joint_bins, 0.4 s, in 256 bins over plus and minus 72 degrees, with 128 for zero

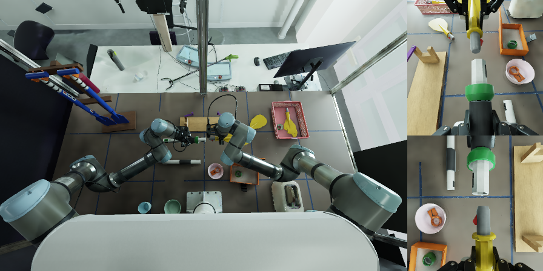R joints 42 -43 107 -117 118 -30, 468 -116 256, 0 1 -100, 100 -3 0, 26. L joints -44 -124 -100 -119 -133 16, 468 83 230, -2 -51 -86, -100 4 0, 37. Camera 152 -4 1276, 32 0 -95, -2 -100 -1

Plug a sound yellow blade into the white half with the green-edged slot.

128 128 128 128 128 128 0 128 128 128 128 128 128 0
